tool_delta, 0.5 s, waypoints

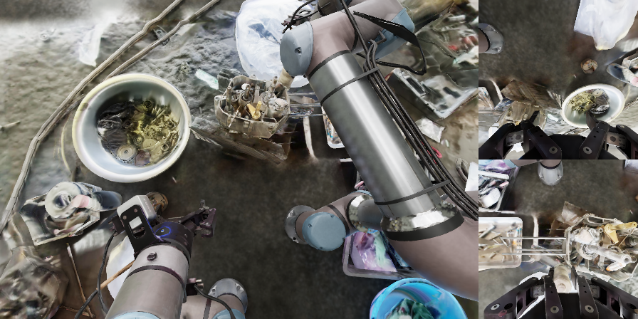R 213 593 384, -4 100 -7, -99 -4 -9, 35. L -105 491 -15, -5 89 46, -100 -1 -9, 87. Camera 899, 5 98 18, 100 -5 0

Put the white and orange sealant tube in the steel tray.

R487660519500500500499
